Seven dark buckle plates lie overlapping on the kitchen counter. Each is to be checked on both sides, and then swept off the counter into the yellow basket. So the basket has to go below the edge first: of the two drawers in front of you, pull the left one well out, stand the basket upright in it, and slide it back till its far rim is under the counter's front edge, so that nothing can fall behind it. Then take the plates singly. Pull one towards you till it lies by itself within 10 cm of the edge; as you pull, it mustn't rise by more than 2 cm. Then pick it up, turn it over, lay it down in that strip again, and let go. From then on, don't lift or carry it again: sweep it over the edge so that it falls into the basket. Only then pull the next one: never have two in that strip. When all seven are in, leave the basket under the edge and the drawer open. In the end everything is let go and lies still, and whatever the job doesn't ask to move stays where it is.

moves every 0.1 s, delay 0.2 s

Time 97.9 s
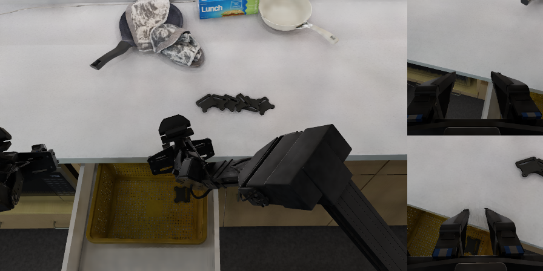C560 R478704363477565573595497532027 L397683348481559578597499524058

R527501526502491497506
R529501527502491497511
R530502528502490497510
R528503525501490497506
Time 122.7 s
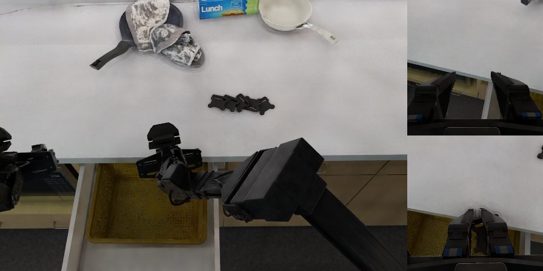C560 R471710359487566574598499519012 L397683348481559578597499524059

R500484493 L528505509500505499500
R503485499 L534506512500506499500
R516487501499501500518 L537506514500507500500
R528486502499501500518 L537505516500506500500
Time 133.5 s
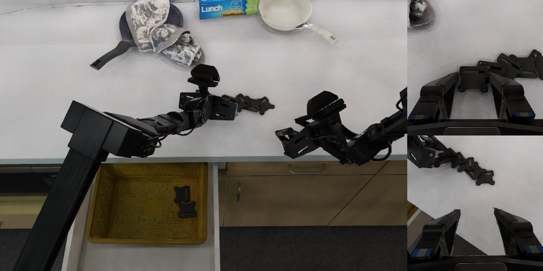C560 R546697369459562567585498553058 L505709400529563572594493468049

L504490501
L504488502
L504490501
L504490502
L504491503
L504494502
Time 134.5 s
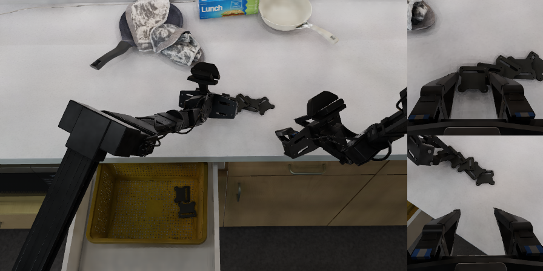C560 R546697369459562567585498553058 L505707400530562572594493468049

L501499501
L501498501
L501499501
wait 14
L500501493
L499501486
L496501472501501501490
L495502461
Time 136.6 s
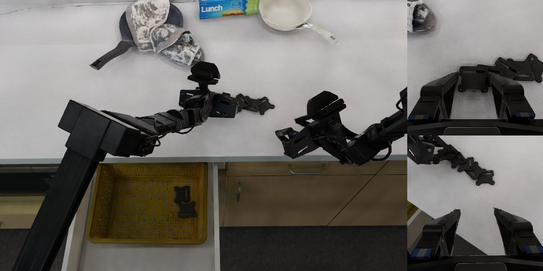C560 R546697369459562567585498553058 L506706400530561573594492468049

L496501464
L495502462501501502490
L492503459
L492504460
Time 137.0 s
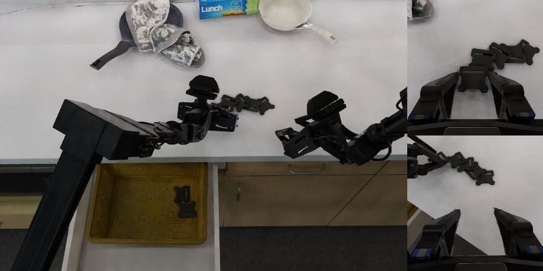C560 R546697369459562567585498553058 L505706390530560574594493467049

L484504462501501502490
L475505464502501503490
L476506474
L470506482501500503490
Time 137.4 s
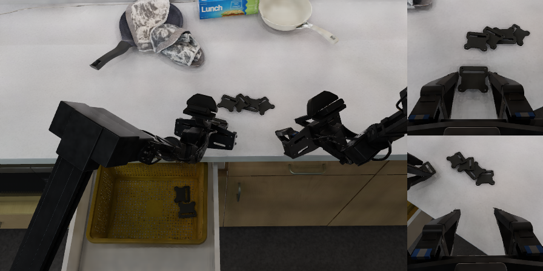C560 R546697369459562567585498553058 L503706378530559575594495466049

L461507487502500503490
L456508491502499503490
L451507493502499503490
L453507491502499503490
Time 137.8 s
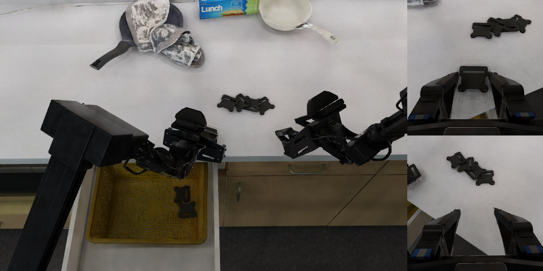C560 R546697369459562567585498553058 L495706372531556577593498464049

L456507491501499503490
L467507491
L472508491499499502490
L475508491500499502490
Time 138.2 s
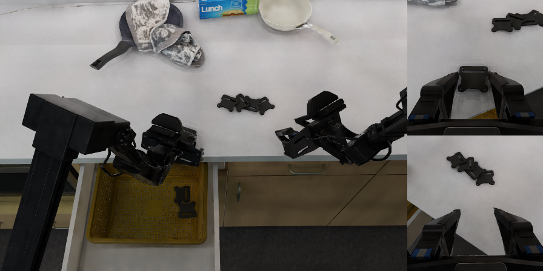C560 R546697369459562567585498553058 L483706372529553580593502464049

L475508491
L477510492
L483513491497499502490
L487515491497499502490
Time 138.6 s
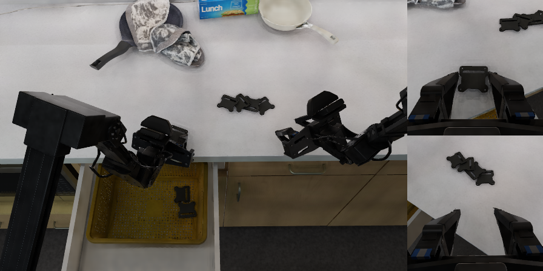C560 R546697369459562567585498553058 L477705372530550581593504464049

L489518489496499502514
L489521489496499502513
L488523487496498502510
L487523486496498502500
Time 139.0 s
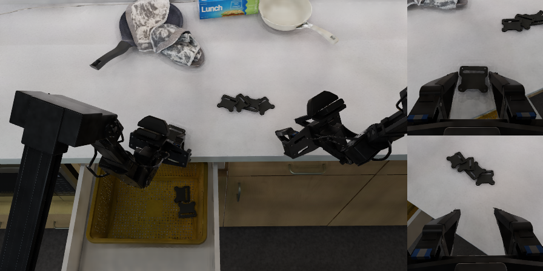C560 R546697369459562567585498553058 L476705372530550582593504464055

L488521487496498501500
L489519488496499502500
L489516489496499502500
L489515490496499502500
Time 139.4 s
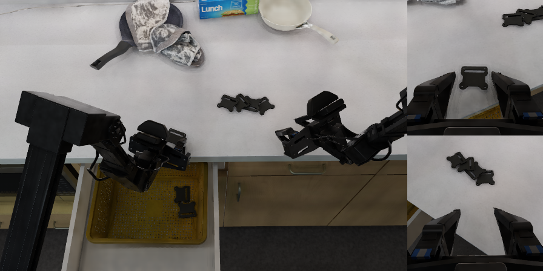C560 R546697369459562567585498553058 L476707371530550582593504464060

L489515490496498502500
L490515490496498502500
L489515490496498501500
L491512491497499501500
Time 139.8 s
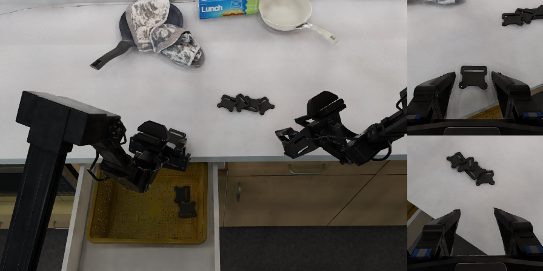C560 R546697369459562567585498553058 L476708371530550581593504464060

L493509494
L495506496
L496506496
L496506496
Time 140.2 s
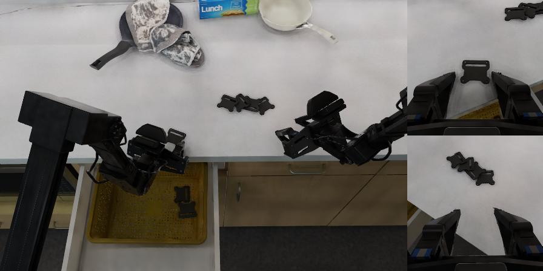C560 R546697369459562567585498553058 L474710370529551581593504464060

L496505497
L497505496
L497505497
L497505496
L497505496
L497505496
L497505496
L497505496
L497505496
L497505496
L497505496
L497500496
L497495496
L501493501498503501500
L507492506499505501500
